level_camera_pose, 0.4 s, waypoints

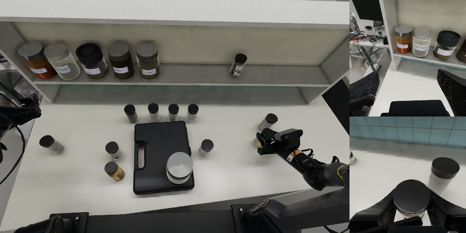R 377 621 297, -29 48 83, 95 2 32, 41. L -410 385 265, -27 41 87, 96 -1 29, 96. Camera 694, 3 86 52, 100 -3 0
R594655324471548583595502532041 L398596316473541587596499529096

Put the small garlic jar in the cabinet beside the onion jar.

R594648325472546584595501531000 L398596316474542587596500529096
